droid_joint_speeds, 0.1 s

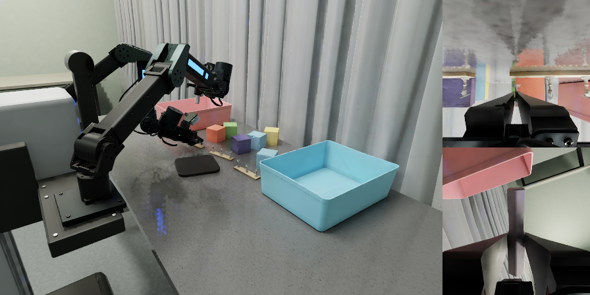R joints 28 153 125 7 -56 -1, 513 184 233, 8 98 -19, -94 14 30, 20. L joints -22 145 54 63 -23 -13, 479 131 35, 89 6 -45, -7 100 0, 5. Camera -80 -836 470, 52 76 -39, 82 -57 -1

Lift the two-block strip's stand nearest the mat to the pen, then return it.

[0.00, 0.00, 0.00, 0.00, 0.00, 0.00, 1.00, 0.00, 0.09, 0.05, 0.07, 0.00, 0.00, 1.00]
